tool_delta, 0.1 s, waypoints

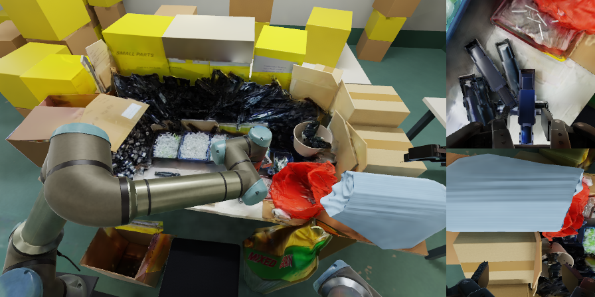R 514 434 324, 3 87 48, -99 -2 11, 88. L 83 797 451, -11 99 -5, 39 0 -92, 42. Camera 864, 0 77 64, 100 0 0

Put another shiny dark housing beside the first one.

L501503504500500500500
